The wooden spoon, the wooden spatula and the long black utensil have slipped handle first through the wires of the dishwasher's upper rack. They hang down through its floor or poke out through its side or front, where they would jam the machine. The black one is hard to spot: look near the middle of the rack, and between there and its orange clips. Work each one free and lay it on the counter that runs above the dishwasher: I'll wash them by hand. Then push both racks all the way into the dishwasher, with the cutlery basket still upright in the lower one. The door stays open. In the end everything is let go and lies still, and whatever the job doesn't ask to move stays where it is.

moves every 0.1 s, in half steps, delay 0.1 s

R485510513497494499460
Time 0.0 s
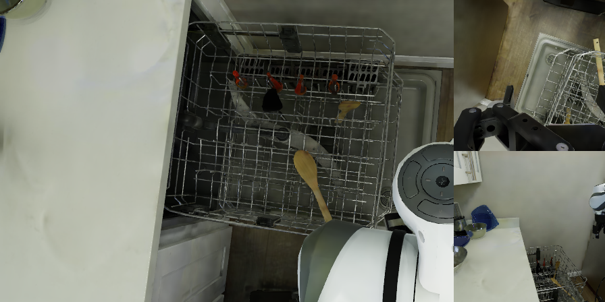C574 R536684238520597485403516480089e497583137

R469522529495486497460
R446544553492474494460
R432562577489466493461
R429578592487460492470
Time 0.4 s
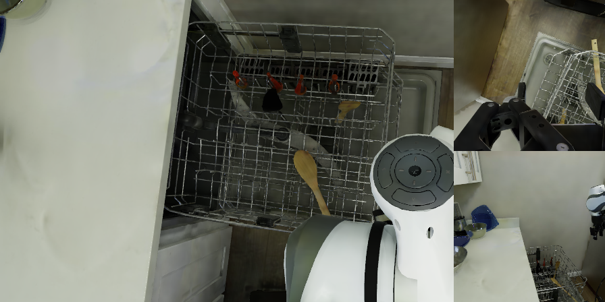C574 R532686240521597484404516476067e497583139

R431588600484456490479
R439596604482454491488
R444598606482454491500
R448600607482454491500
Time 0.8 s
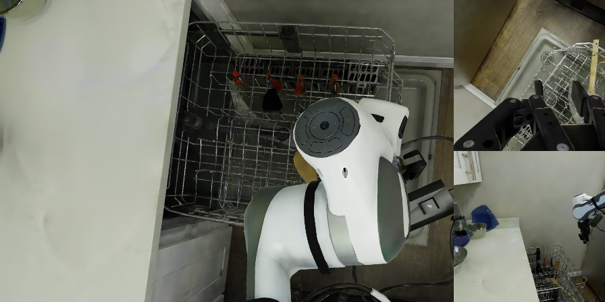C574 R519700253529594483413518453036e496585156

R449602609484454490500
R451604608484454490500
R451606608484454490500
R455608607484454490500
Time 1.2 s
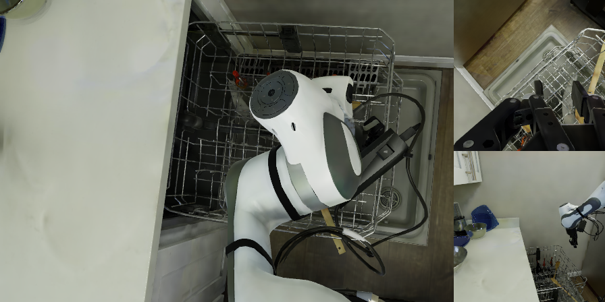C574 R510715266537591483427517434036e493593175

R457610608484456490500
R459614608484456490500
R462616609484454490500
R464620608484454490500
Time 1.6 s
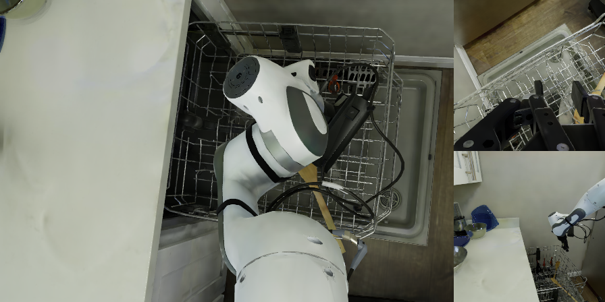C574 R503732279544588485443514419036e490605192

R465622606484454490500
R471626604484454490500
R474628603484454490500
R483626598485456492500
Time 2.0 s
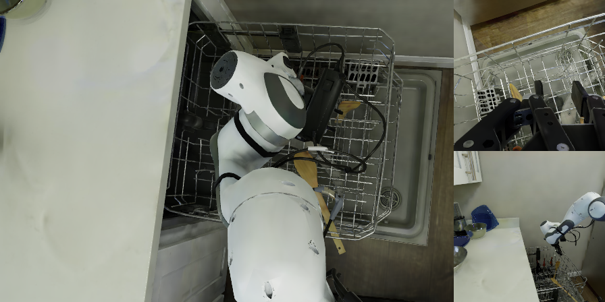C574 R497750291551585489464510407036e486621205

R490624592487458492500
R501614582489462491500
R509604573489464491500
R515588560493472492500
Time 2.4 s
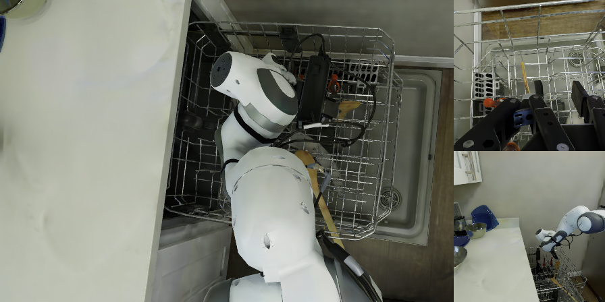C574 R495768301555583493482503402036e483640213

R521576552496480493500
R524560541499486496500
R524548534499490498500
R517528528501492497500
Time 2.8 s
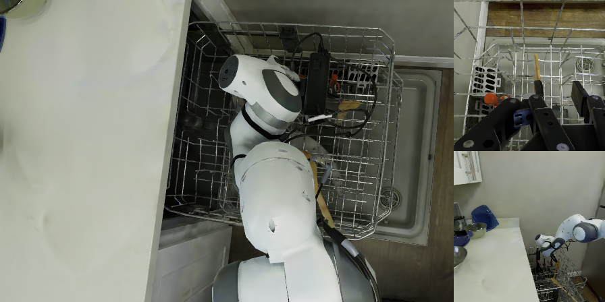C574 R497780305557582495490500400036e482652216

R512512524501494497500
R506502519
R505498515
R504498513
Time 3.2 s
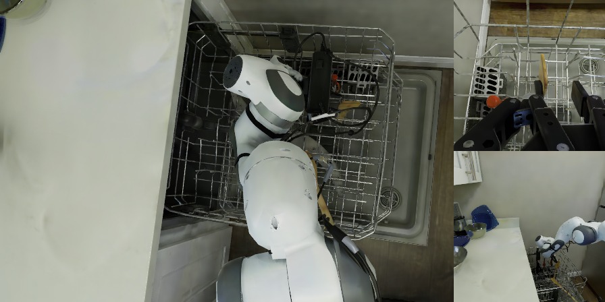C574 R499783307558582496491501400036e482656217

R506498511
R505500509
R504500505
R501502504
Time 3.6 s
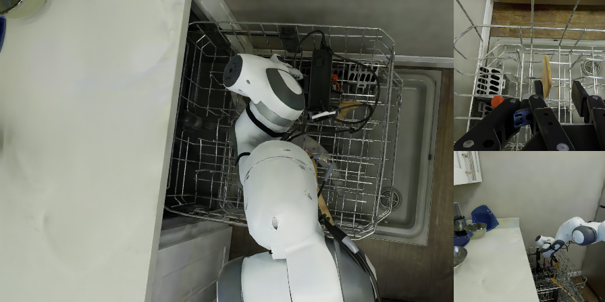C574 R499782308558581496493501400036e482656217

hold
hold
hold
hold
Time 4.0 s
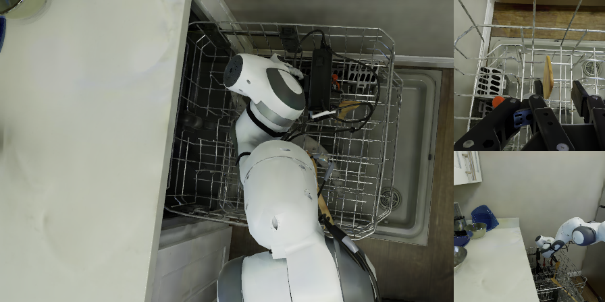C574 R499782308558581497494501400036e482657217

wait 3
R510510499503498501500
R520522498503494501500
R528534495503494501500
R532542490
R532544488
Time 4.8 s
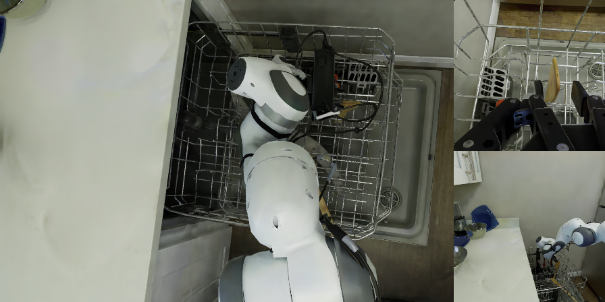C574 R502785309559581500496503400036e483658217

R532542490
R527536493
R525532498
R515522501501500502463
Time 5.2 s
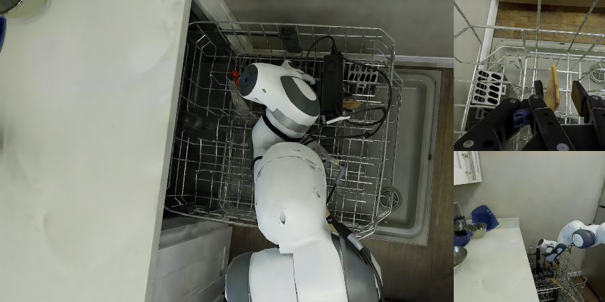C574 R506791308559581500497502400036e484661218

R509514503501500502463
R505508503501500502466
R503504501501500502475
R503502501501500502485
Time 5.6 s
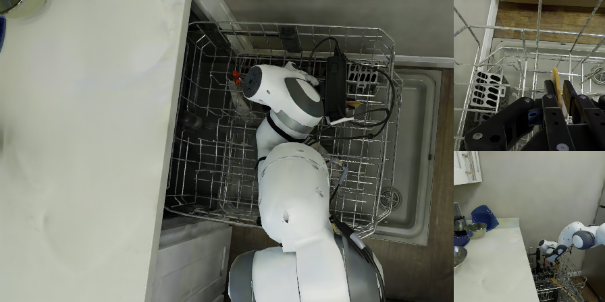C574 R507793308559581500498502400011e485663218

R503502501501500502494
R502502499501502502495
R502502499501502502495
R501490504
R502476506
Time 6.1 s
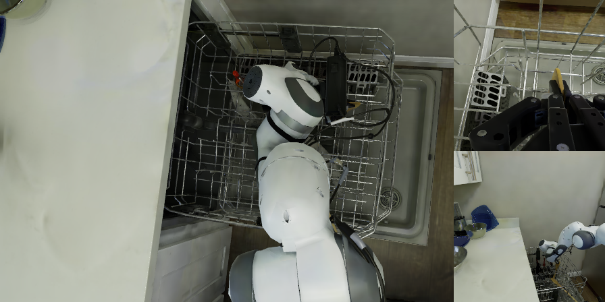C574 R507793308558581501498502400006e485663218

R501462510500500500495
R499448511
R497434505499500496495
R496426499
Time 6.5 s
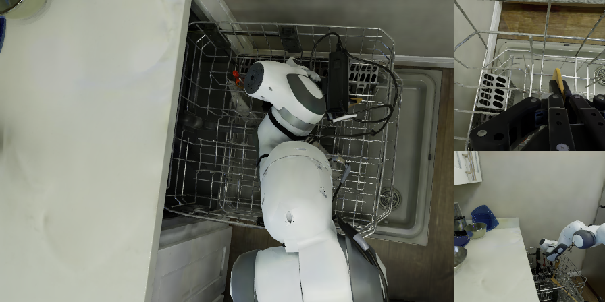C574 R508790311558581502498504400005e486662218

R496420487494502496495
R496416476492502494495
R498400469490502495495
R498384463491502497495
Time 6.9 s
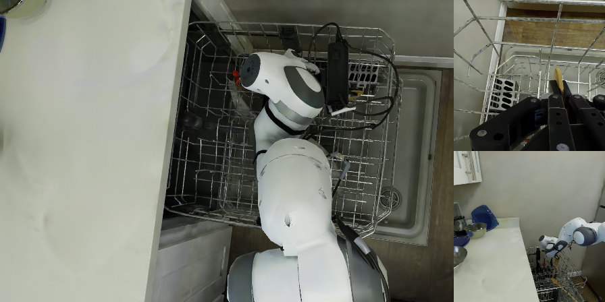C574 R509782314559580503498505400006e486657217

R499370458491502497495
R500362456491504499495
R502358453490504501495
R502360449490504503495
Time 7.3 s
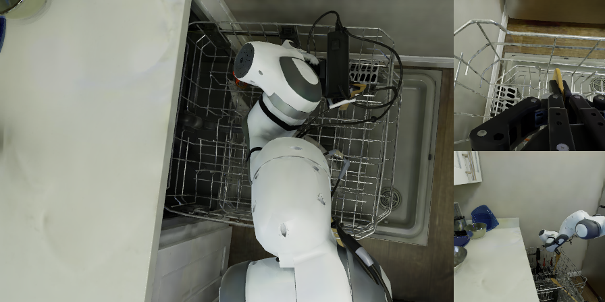C574 R510766314561579502498504400006e486645216

R504364446489506506495
R505368444487506506495
R503366444487506506495
R501364445489504506495
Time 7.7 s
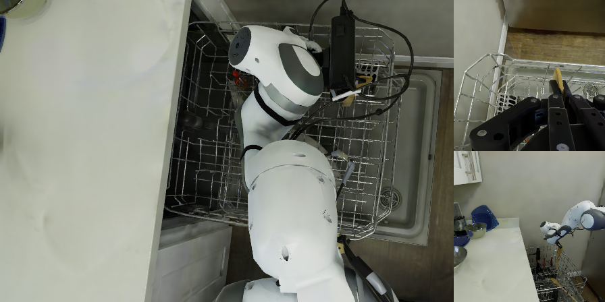C574 R512749313561579501498503400006e488634212

R499360446491504505495
R499356446491504505495
R497372446491504505495
R496390449491504505495
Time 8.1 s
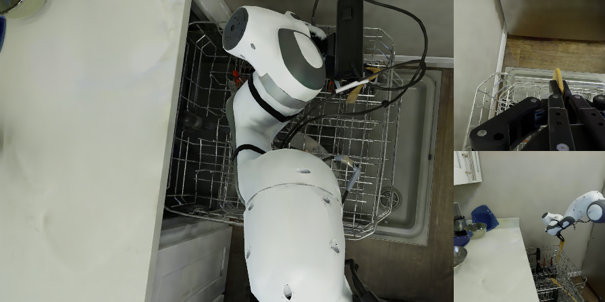C574 R515730312560580500497501400006e489623207

R491432452491502505495
R488466456493502504495
R486490456493504504495
R486500458493504504495
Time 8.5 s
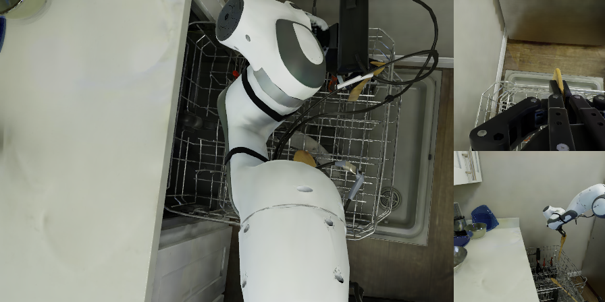C574 R516716311560580499498501400006e490616202

R486498463493504504495
R487494466493504504495
R488492470495504504495
R491490480
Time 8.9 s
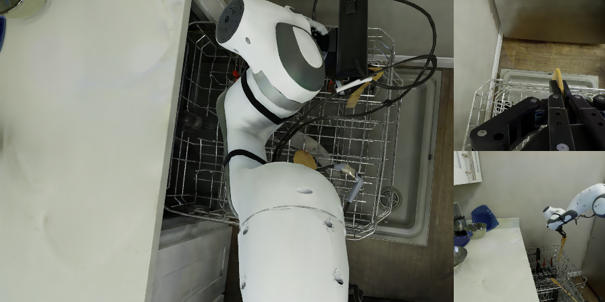C574 R515717308559580497496499400006e490615201

R496492489
R498496494
hold
R501504502
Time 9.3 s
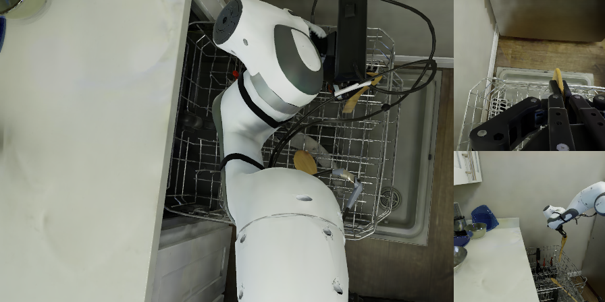C574 R514715306559581496496498400006e490613200

R501504504
R502504506
R502502506
R502502506
R502502506
R502502506
R502502506
R500482506508504504495
R499460504515510508495
R487426506527518512495
R474396504537526517495
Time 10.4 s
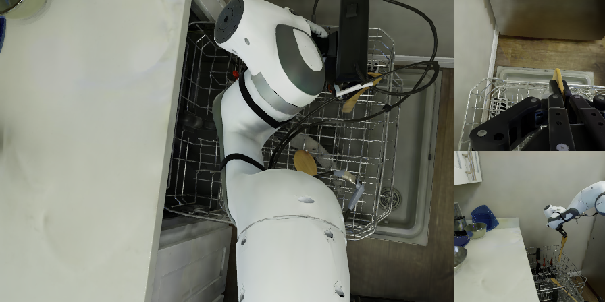C574 R514714306557582496494500400006e490611199

R450388501544530519495
R429390494545534521495
R409408492545534521495
R396426492544534519495
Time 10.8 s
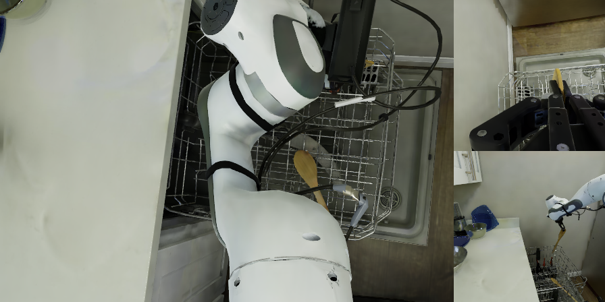C574 R508697309549587505480517404006e490605192

R387444495546534519495
R383456496544536519495
R379466497545536521495
R380472499545536521495
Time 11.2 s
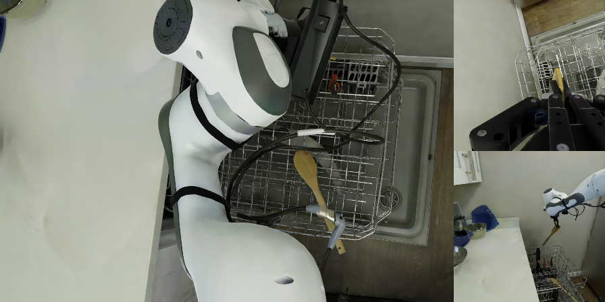C574 R491687310543589517463534414006e488599185

R380476499545536521495
R380480501545536521495
R381484503545534521495
R382488505546534519495
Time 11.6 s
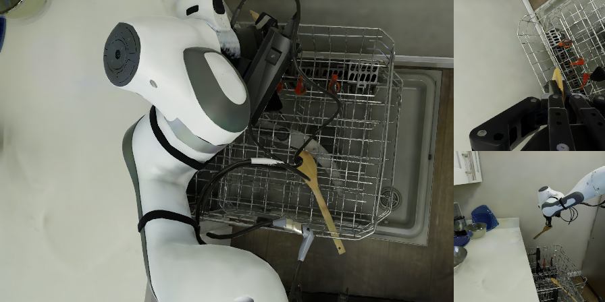C574 R472684311536589528445545430006e484597182

R382492507546534519495
R382494507546534519495
R383498508546534519495
R384502512546534519495
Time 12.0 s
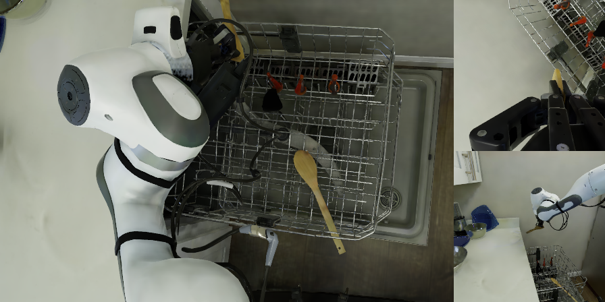C574 R455683313533586540432551447006e481597180

R383510517546534519495
R381516522546534519495
R380520526547534521495
R378520533549534520495
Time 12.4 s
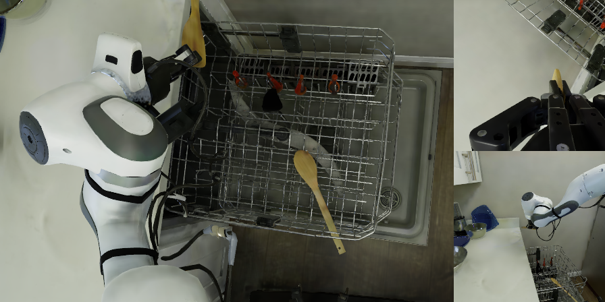C574 R436684312533578553419552474005e474599180

R375524536549532520495
R374526539549532520495
R369534538538528515495
R369538538531522511495
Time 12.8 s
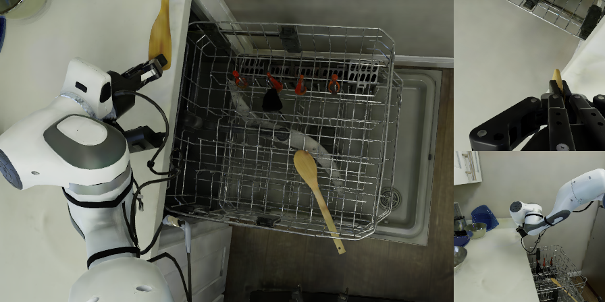C574 R417688314534570563411546497005e465605184

R376542538523514505495
R385546539517510501495
R403550538513508500495
R415552536510506499495
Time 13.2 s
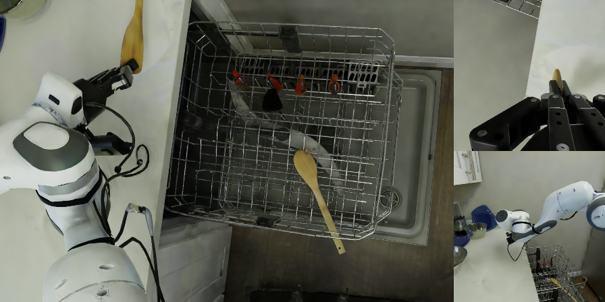C574 R400695316535567566410542505005e455616188

R435550532510504499495
R449550525508504499495
R464542520508504499495
R476536516506506500495
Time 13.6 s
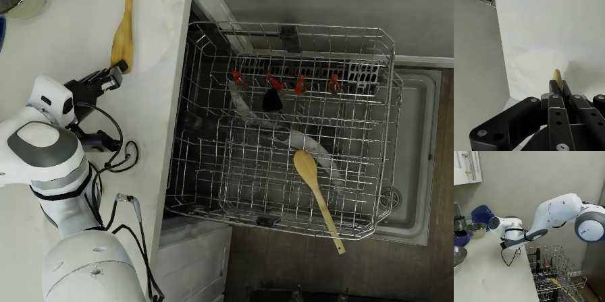C574 R391703318535566566410543506005e449627192

R483520514506506500495
R489508510506504500495
R492500507506504500538
R492500502506504500538
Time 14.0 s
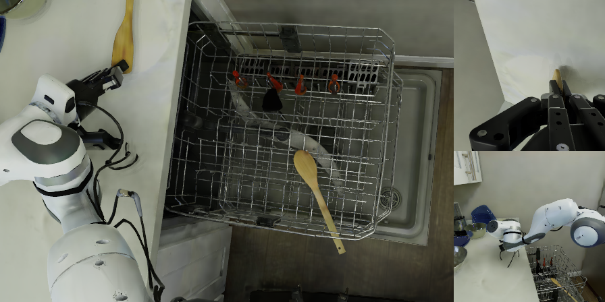C574 R389707320536566567410542507006e447632193

R494500502506504500536
R494502502506504498527
R496502501506504498518
R496502501504502499509
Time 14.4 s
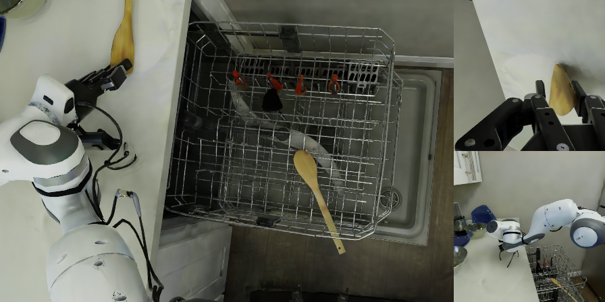C574 R389707320536565567410542508038e446632193

hold
R501498504
R503496503
R503496503
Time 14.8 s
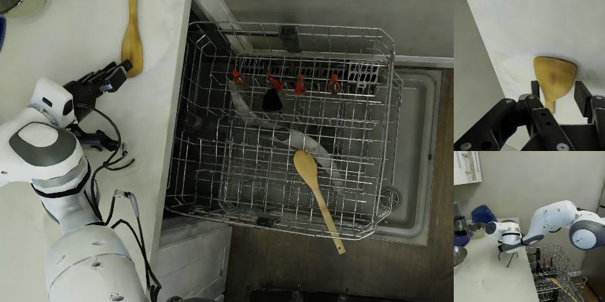C574 R388708320537564567410542509043e445633193

hold
hold
R491494480
R481486462
R472462446
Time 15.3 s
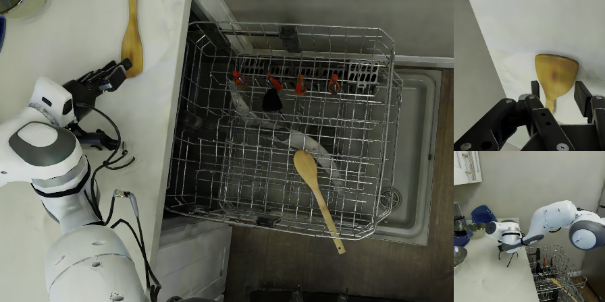C574 R388707320537563568410542509043e445633193

R469440430
R477428436
R490426442
R503450457
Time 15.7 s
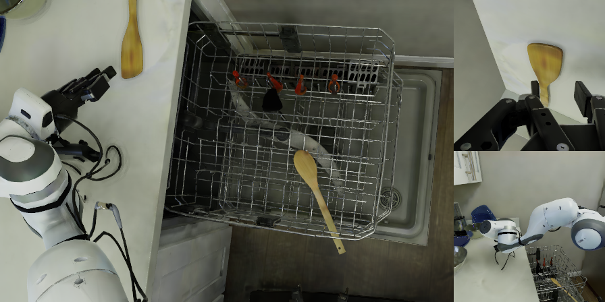C574 R382699314537562569410542510043e444630190

R511476469494500500500
R513498475494498500500
R512508477494498500500
R510508478494498500500
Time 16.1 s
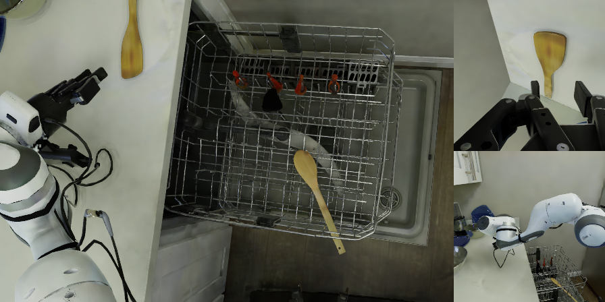C574 R381694312538562569410542511043e444627188

R508504480494498500500
R506502481494498502500
R506502486
R503506491
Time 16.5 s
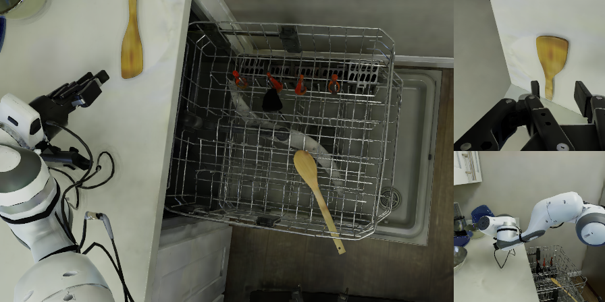C574 R382694310538562569410543510043e445625187

R501508496
R500508500
R497506503
R497504503
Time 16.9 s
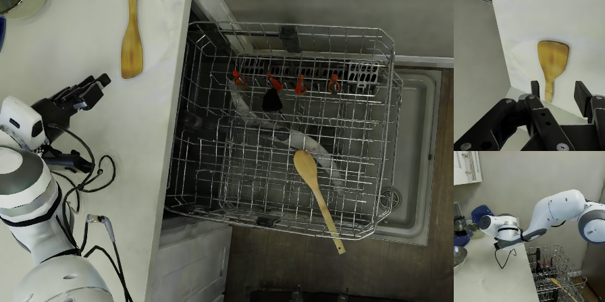C574 R383694309537564568410543509043e446623186

R497502503
R497500503
R497500503
R497500503
R497500503
R497500503
R497500503
R497500503
R497500503
R525494500497500503540
R554488497494502506540
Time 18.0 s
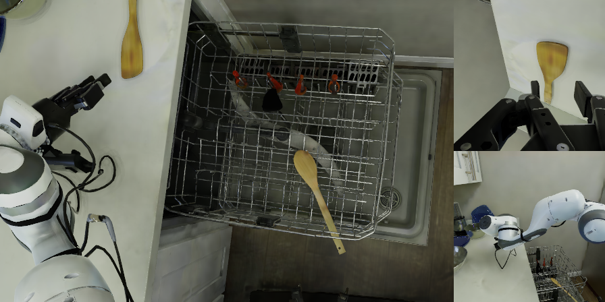C574 R383695309537564568410542509044e446622187

R597482489491502511540
R634478478488502514531
R658486463484502516522
R669496451482502516514
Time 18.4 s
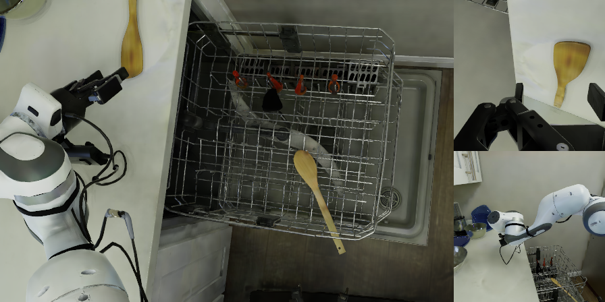C574 R394693312534568565408537509076e453616187

R666518442482500516505
R661538438482498516500
R650560439480498517500
R643576443480498515500
